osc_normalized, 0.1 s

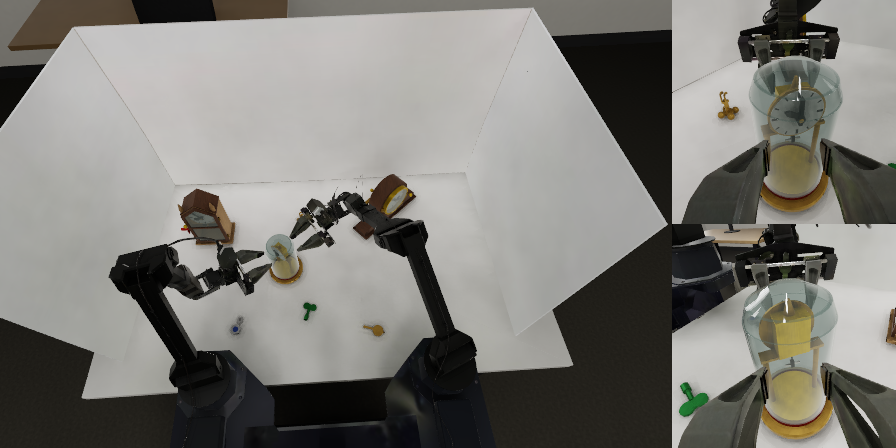R 383 80 125, -50 83 -26, 86 51 -3, 41. L 328 176 127, 49 -83 -27, -86 -52 1, 40. Camera -163 -31 1092, 53 -1 -85, -6 -100 -2

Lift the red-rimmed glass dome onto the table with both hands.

[-0.005, 0.006, 0.001, 0.000, 0.000, 0.000, -0.19, -0.004, 0.003, 0.000, 0.001, -0.004, 0.002, -0.19]
